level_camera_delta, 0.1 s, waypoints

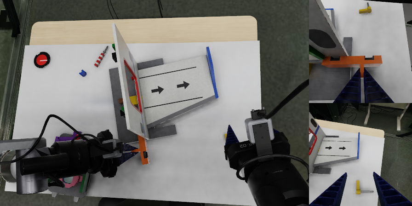R 119 655 85, -17 66 73, 97 0 22, 58. L -161 797 34, 75 65 13, 17 0 -99, 8. Camera 856, -13 97 21, 99 13 0

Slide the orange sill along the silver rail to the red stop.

R500500500500499500501 L500498504501499499492
